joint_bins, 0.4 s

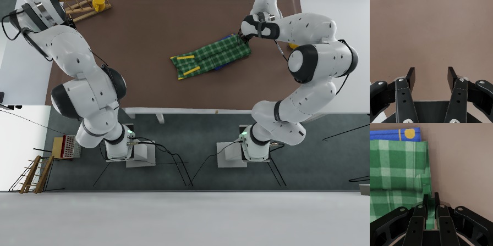R joints -41 13 46 -125 -13 135 -12, 558 -355 53, 4 0 -100, 45 -89 2, 12. L joints 61 -28 -37 -129 -17 106 -42, 411 577 230, -1 0 -100, 98 -21 -1, 51. Camera -237 15 1139, 25 0 -97, 1 -100 0

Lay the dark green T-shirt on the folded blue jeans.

128 128 128 128 128 128 129 0 128 128 128 128 128 128 128 148
